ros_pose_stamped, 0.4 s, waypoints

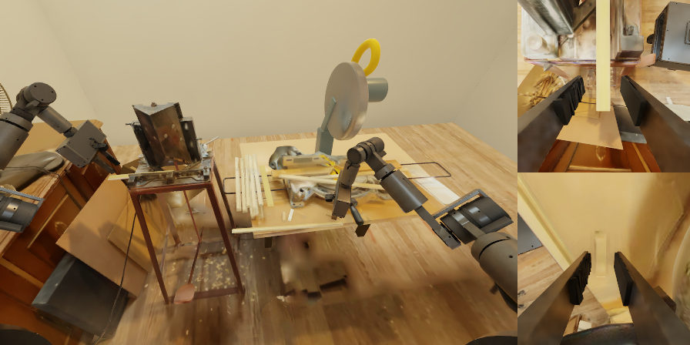R 633 -310 17, 0 0 -100, 95 -32 0, 26. L 713 559 190, 6 -42 -91, -99 -15 0, 42. Base. Camera 60 -3 747, 75 0 -66, 1 -100 0
right_pose: {position: {x: 0.6327, y: -0.3100, z: 0.0169}, orientation: {x: 0.812, y: 0.583, z: 0.000, w: 0.002}}
right_gripper: {position: 0.0262}
left_pose: {position: {x: 0.7130, y: 0.5595, z: 0.1902}, orientation: {x: 0.740, y: -0.637, z: 0.163, w: 0.141}}
left_gripper: {position: 0.0420}
base: {forward: 0.0000, left: 0.0000, turn_left: 0.000}

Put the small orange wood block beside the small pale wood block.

right_pose: {position: {x: 0.6307, y: -0.3086, z: 0.0120}, orientation: {x: 0.813, y: 0.583, z: 0.000, w: 0.000}}
right_gripper: {position: 0.0212}
left_pose: {position: {x: 0.7130, y: 0.5594, z: 0.1902}, orientation: {x: 0.739, y: -0.638, z: 0.163, w: 0.141}}
left_gripper: {position: 0.0424}
